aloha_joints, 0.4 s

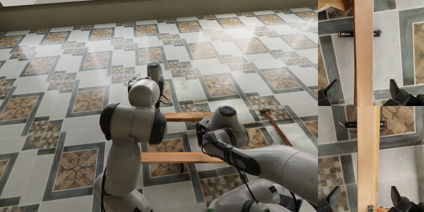R joints 23 -39 -13 -169 -10 131 -73, 297 -176 201, 1 1 -100, 100 4 1, 89. L joints -34 20 25 -110 -13 128 -95, 613 126 195, 2 -3 -100, 100 4 2, 89. Camera -127 70 1091, 63 4 -77, 4 -100 -2
[-0.585, 0.345, 0.444, -1.914, -0.226, 2.239, -1.652, 1.00, 0.402, -0.676, -0.221, -2.944, -0.180, 2.279, -1.279, 1.00]

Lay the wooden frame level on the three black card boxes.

[-0.619, 0.326, 0.473, -1.923, -0.182, 2.205, -1.694, 1.00, 0.402, -0.683, -0.216, -2.938, -0.181, 2.259, -1.278, 1.00]
